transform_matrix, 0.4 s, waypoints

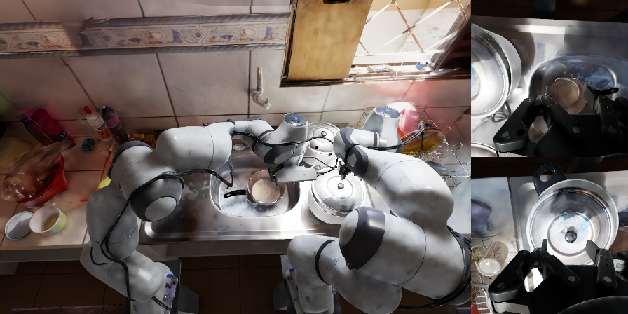R 313 -492 212, -13 -1 -99, 7 100 -2, 66. L 314 -232 191, -14 -4 -99, -3 100 -3, 58. Camera -148 -33 1152, 53 -1 -85, -4 -100 -2
right matrix: -0.988 0.074 -0.134 0.313 0.077 0.997 -0.014 -0.492 0.133 -0.024 -0.991 0.212; gripper: 0.066
left matrix: -0.990 -0.026 -0.140 0.314 -0.021 0.999 -0.035 -0.232 0.141 -0.032 -0.990 0.191; gripper: 0.058

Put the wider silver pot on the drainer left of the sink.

right matrix: -0.987 0.085 -0.136 0.314 0.084 0.996 0.010 -0.472 0.136 -0.002 -0.991 0.157
left matrix: -0.990 -0.025 -0.141 0.315 -0.021 0.999 -0.034 -0.231 0.142 -0.031 -0.989 0.190
